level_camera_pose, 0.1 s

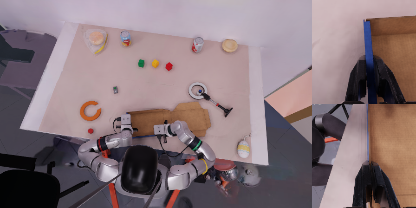R 20 1017 211, -65 76 -6, -11 -1 99, 2. L -143 1032 286, -6 71 70, 100 2 7, 10. Camera 1057, 1 93 36, 100 -2 0
R505754303435576494489499599002 L464758321494571570600502507010

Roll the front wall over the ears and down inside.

R505754303435576493489499599000 L465758322494571570600499510000
